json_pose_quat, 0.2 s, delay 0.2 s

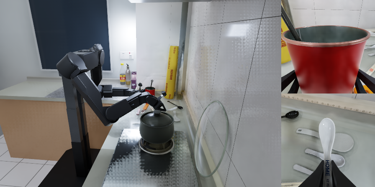R 557 5 77, 72 26 -65, 32 -95 -2, 12. L 429 305 69, 97 -25 0, -25 -97 0, 85. Camera 516 -1138 614, -11 93 -34, 99 11 0
{"right": {"position": [0.557, 0.005, 0.077], "rotation": [0.076, -0.896, -0.145, -0.413], "gripper": 0.012}, "left": {"position": [0.429, 0.305, 0.069], "rotation": [0.088, 0.702, -0.091, 0.701], "gripper": 0.085}}

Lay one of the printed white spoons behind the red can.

{"right": {"position": [0.555, 0.069, 0.086], "rotation": [0.115, -0.872, -0.245, -0.408], "gripper": 0.000}, "left": {"rotation": [0.088, 0.701, -0.091, 0.701], "gripper": 0.077}}
